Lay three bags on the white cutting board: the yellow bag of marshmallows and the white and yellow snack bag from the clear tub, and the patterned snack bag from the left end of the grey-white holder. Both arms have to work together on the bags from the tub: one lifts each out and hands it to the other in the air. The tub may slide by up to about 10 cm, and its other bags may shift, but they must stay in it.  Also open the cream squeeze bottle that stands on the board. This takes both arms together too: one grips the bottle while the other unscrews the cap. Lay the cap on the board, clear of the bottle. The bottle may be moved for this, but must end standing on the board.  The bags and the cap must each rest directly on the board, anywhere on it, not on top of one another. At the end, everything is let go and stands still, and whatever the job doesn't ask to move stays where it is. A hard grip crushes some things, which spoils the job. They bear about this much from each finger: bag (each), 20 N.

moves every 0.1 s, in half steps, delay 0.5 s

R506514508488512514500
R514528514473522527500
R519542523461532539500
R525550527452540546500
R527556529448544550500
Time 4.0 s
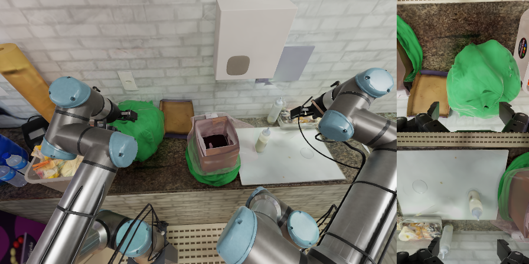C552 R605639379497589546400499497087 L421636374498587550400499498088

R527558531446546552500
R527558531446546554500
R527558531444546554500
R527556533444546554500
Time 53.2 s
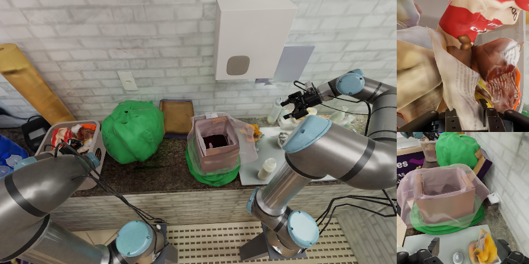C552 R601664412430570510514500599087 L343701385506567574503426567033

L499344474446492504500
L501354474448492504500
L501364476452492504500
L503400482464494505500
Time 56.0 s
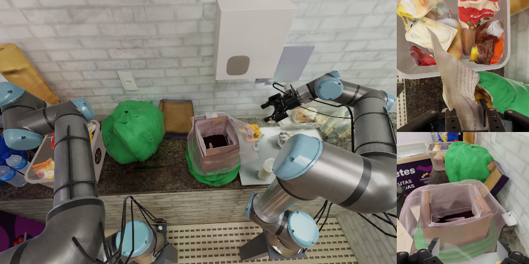C552 R568660403426567504507502600087 L373655375507596529496472596033

R288476437498490510500 L716512507483500483500
R288476437498490510500 L716516511485500481500
R286476437498490510500 L716520513485500481500
R302478439498490510500 L716522515487500482500
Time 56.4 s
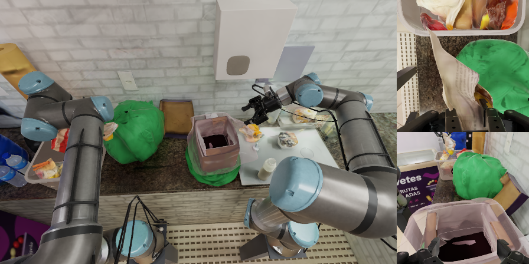C552 R542657395423564500502502600087 L399653374514597519494482598033

R316480444498490508500 L716522517487500482500
R365486457498492506500 L715524519487500482500
R411492471498494504500 L715526519487502482500
R451496482 L695524519487502484500
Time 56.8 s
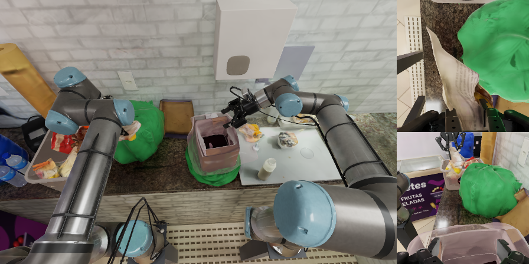C552 R517655389421561497498503600087 L425655375521597513493489599033

R476498491 L674522516488502486500
R488500496 L624516510492500492500
R494502498 L580512505494500494500
L544508502
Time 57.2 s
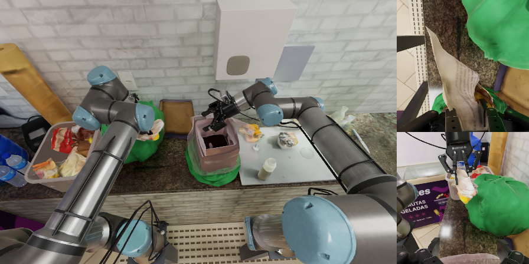C552 R497652383419558493494503600087 L451657378529595508492494600033

L522506501
L510504500
L504504500
hold
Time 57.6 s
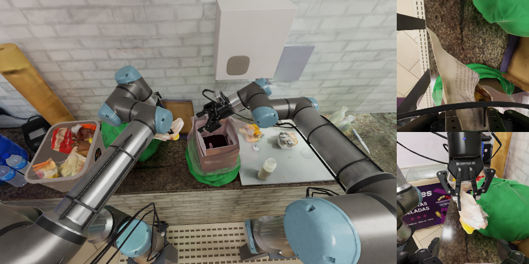C552 R494652381419558492493504600087 L470659380534594504493499600033

hold
hold
hold
hold
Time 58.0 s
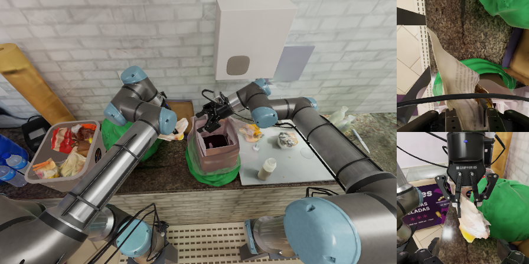C552 R493652381419558492493504600087 L473660380535594503493499600033

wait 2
R480516497502500506476
R460534497502502510476
R438548494502502514476
R424558493500502514490
R418558491500500510486
R418556491500500506500
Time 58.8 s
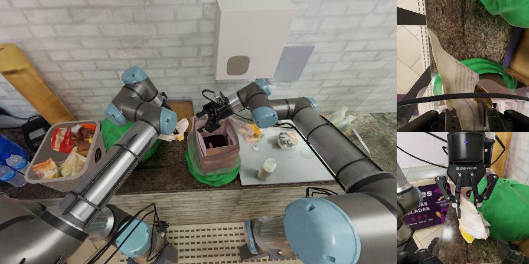C552 R494653381419558492493504600087 L473660380535594503493500600033

R420552491
R422550491
R440538492
R456526494
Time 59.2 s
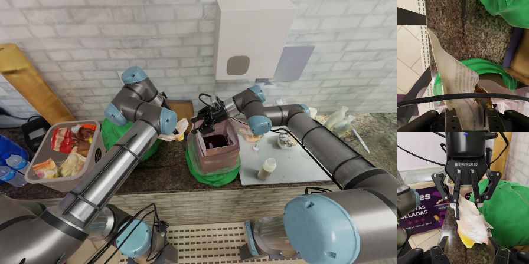C552 R486658381416553493494503600063 L472660380535594503493500600033

R474516497
R486508498
R492504498500500500469
R494502498500500500469
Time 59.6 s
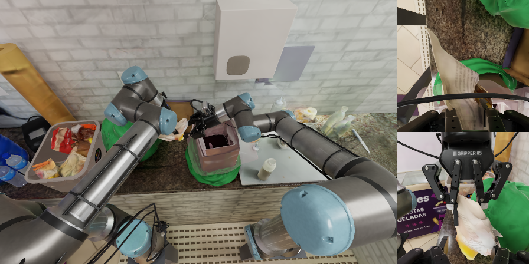C552 R477664380415552493494503600063 L472660380535594503493500600033

R496502500500500500469
hold
R500500500498500500479
R500500500498500500495
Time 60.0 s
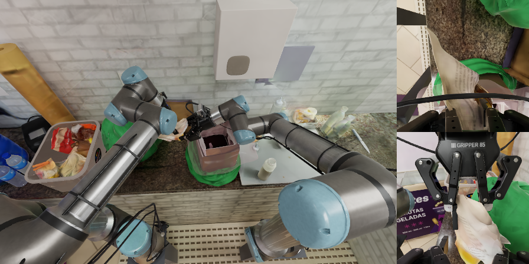C552 R474666380415552493494503600063 L472660380535594503493500600033

hold
hold
hold
hold
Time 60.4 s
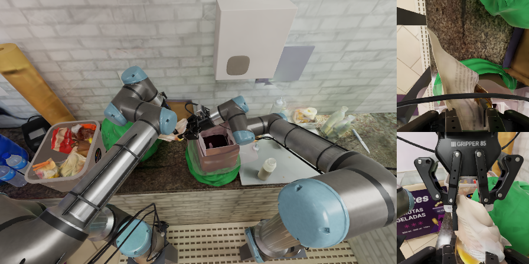C552 R474666380415552493494503600032 L472660380535594503493500600033

hold
hold
R500498500502500502505
R500498500502500502505
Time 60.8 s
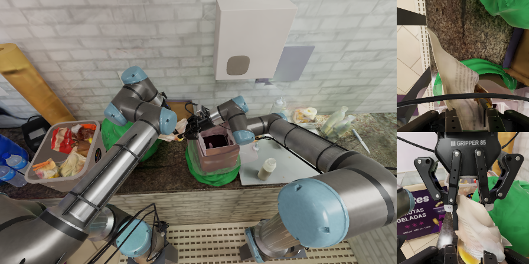C552 R474667379415552493494504600032 L472660380535594503493500600033

R500500500502500500505
R500500500500500500505
R500502498500500500496
R500502498500500500494
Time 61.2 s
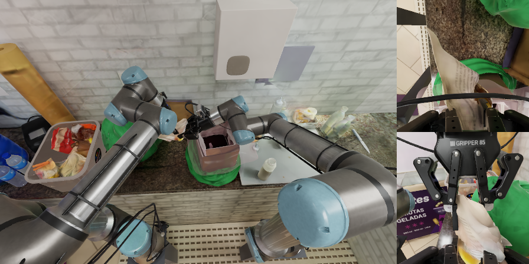C552 R474667380415552493494504600032 L472660380535594503493500600033

R500502498500500500494
R500502498500500500494
hold
hold
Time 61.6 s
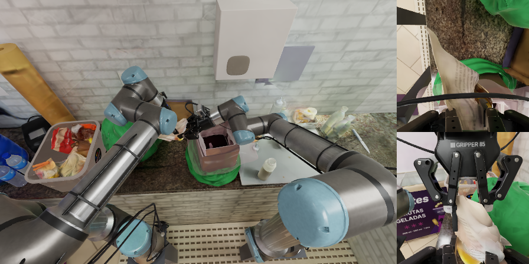C552 R474666380415552493494503600037 L473660380535594503493500600033

hold
hold
L500500500500500500534
L500498500500500500534
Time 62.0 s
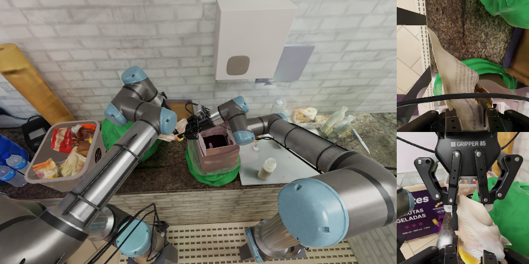C552 R474666380415552493494503600032 L472660380535594503493500600033

L490470500500500500534
L480442499500500500533
R518498501 L456412494500500500540
R536498501 L436390492500500500525
R586498499 L407394483500500500521
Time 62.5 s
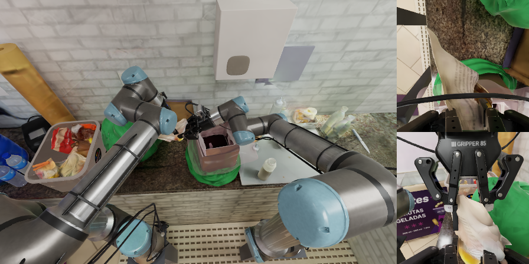C552 R474666379415552493494503600032 L472660380535594503493500600033

R632498499 L383406476500500500521
R672498498512494500500 L363426471500500500507
R700498497522488501500 L351442467
R714498495536478499500 L353456467
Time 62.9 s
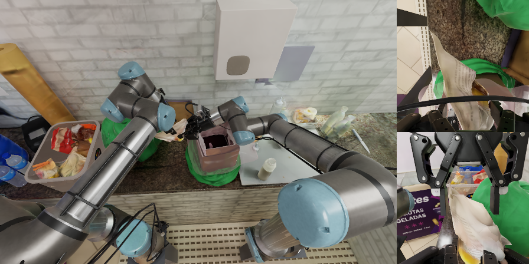C552 R475667379415552493494503600032 L469653380535594503493500600067

R722498494548472500500 L359464467
R724498492556466500500 L397474474
R726494492564464500500 L431482482
R728494492566462500500 L460490489
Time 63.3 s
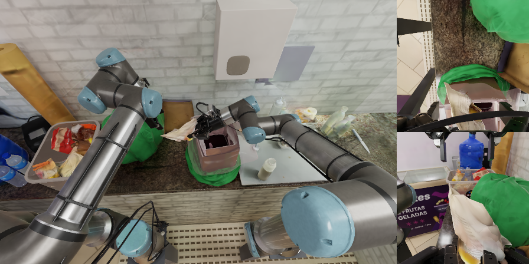C552 R491667380415553493493501600032 L455642378535594503493499600088

R730494492568460500500 L480496493
R732494492570460500500 L490498496
R730494492570460500500 L496500498
R730494492568460500500
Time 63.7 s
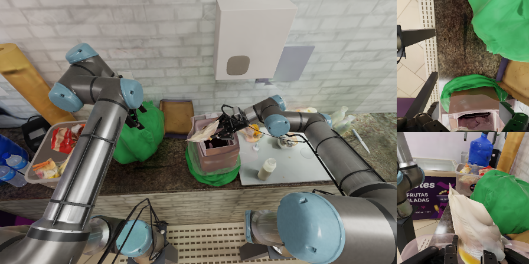C552 R518667380416554494481482597032 L440638374535594503493499600088

R730496494568460498500
R730496494568460498500
R730496494568460498500
R730498494568460498500
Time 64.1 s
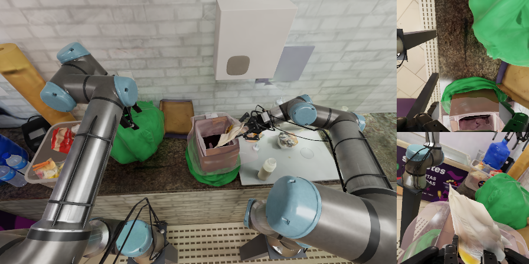C552 R545667379417556496466456583032 L438637374535594503493499600088

R732498496568460498500
R730508496568460500500
R730516496568460500500
R706558495562464500500
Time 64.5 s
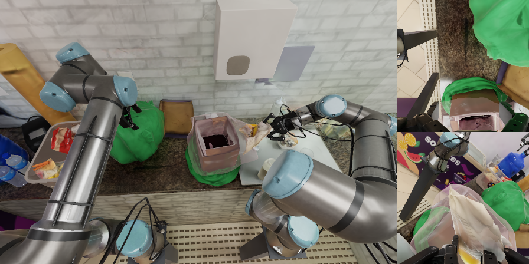C552 R573667379418557498454436561032 L438637374535594503493500600088

R682598496558468500500
R626646496544476500500
R578682499532484499500
R532706499518490499500
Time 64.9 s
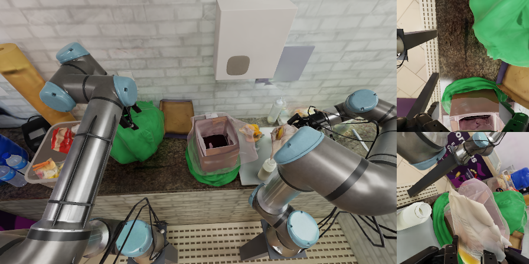C552 R600667378418558501446423532032 L438637374535594503493500600088

R502718500510494500500
R484716499
R476712499
R478674499
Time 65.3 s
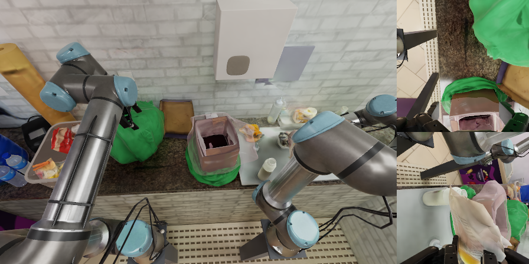C552 R620679378418557504443418508032 L438637374535594503493499600088

R484640499
R490592500
R494556500
R496530500
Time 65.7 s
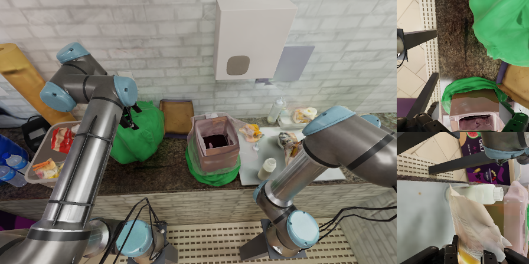C552 R621705378418557504443418503032 L438637374535594503493500600088

R498514500
R500506500
hold
hold
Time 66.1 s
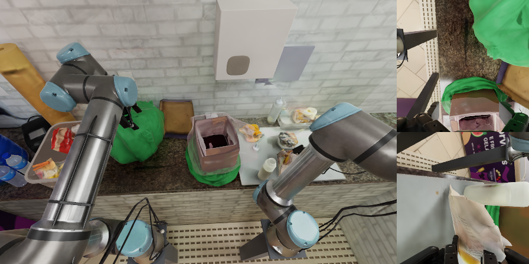C552 R619721378418557504443418503032 L438637374535594503493500600088

R500496502
R500494502
R502496500500500498532
R502496500500500498532
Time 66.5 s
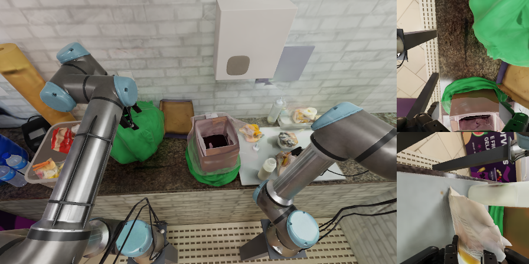C552 R619723378418557504443418503032 L438637374535594503493500600088

R506506500500500498532
R510516500500500498532
R514528500500500500522
R516538499500500500506
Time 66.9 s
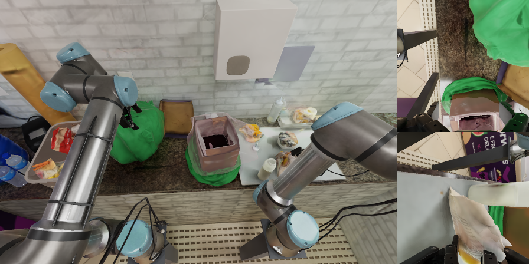C552 R619723378418557504443418503032 L438637374535594503493500600088

R526540499
R534538497
R548530498
R560520496
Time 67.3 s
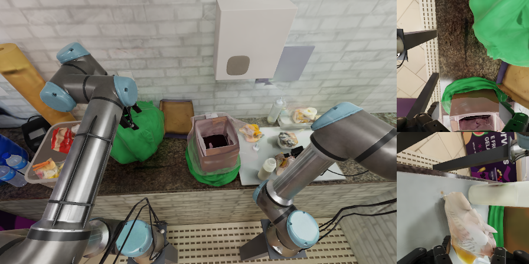C552 R619723378418558504442418503064 L438637374535594503493500600088

R576502495
R590486493
R588444493500500500524
R584406495500500500524
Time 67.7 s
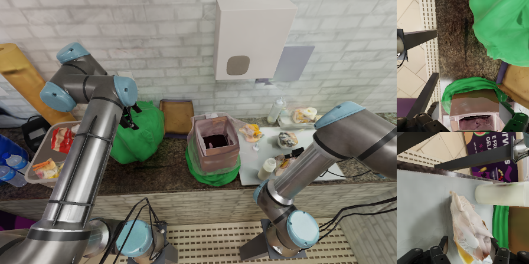C552 R623728378418558504442418503063 L438637374535594503493500600088

R562362496500500500524
R540330497500500500524
R522330497500500500514
R510342496
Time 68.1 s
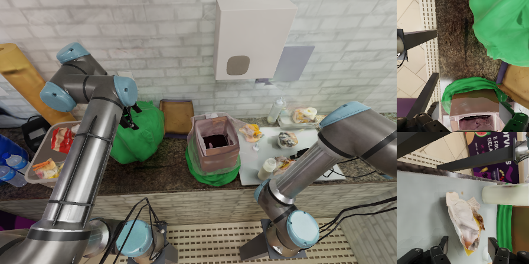C552 R632727378418558504442418503063 L438637374535594503493500600088

R504386498
R502426498
R500460498
R500482498
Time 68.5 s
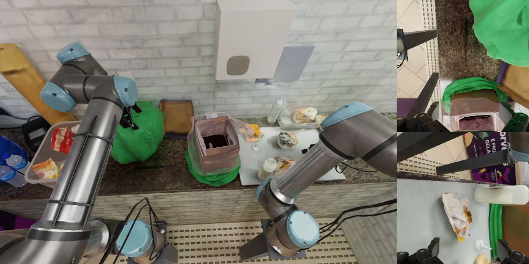C552 R639710377418558504442418503087 L438637374535594503493500600088

R500492498
R502498500
hold
R502504500
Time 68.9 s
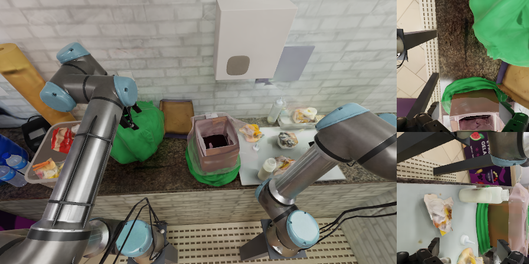C552 R639697377418558504442418503087 L438637374535594503493500600088

R500504500
R500506500
R500504500
R498504500
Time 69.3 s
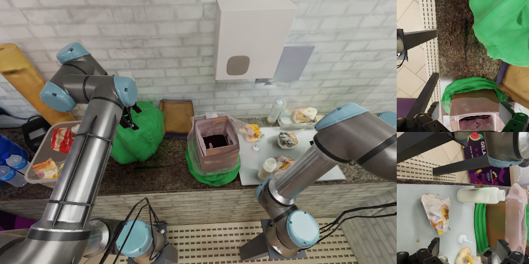C552 R640696377418558504442418503087 L438637374535594503493500600088

hold
hold
hold
hold
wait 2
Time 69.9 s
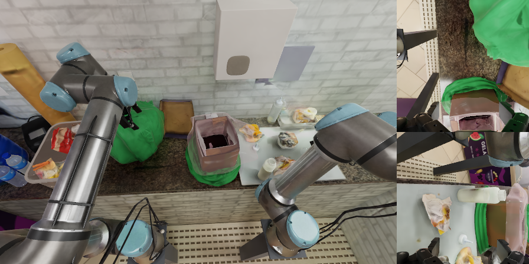C552 R640696377419558504442418503087 L438637374535594503493500600088

hold
hold
hold
hold
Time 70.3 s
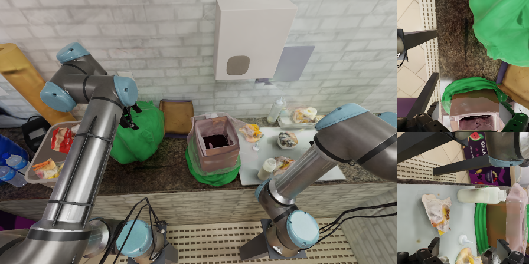C552 R640696377418558504442418503087 L438637374535594503493500600088

hold
hold
hold
hold
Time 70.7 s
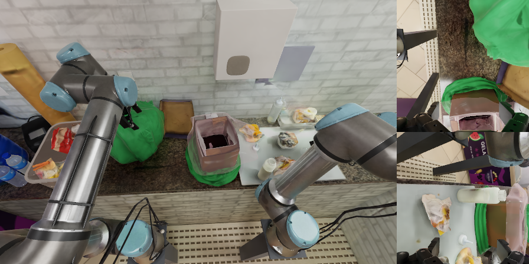C552 R639696377418558504442418503087 L438637374535594503493500600088

hold
hold
hold
hold
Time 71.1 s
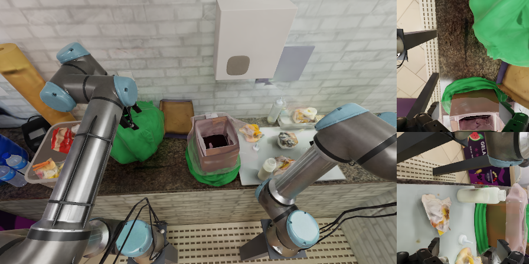C552 R639696377418558504443418503087 L438637374535594503493500600088

done
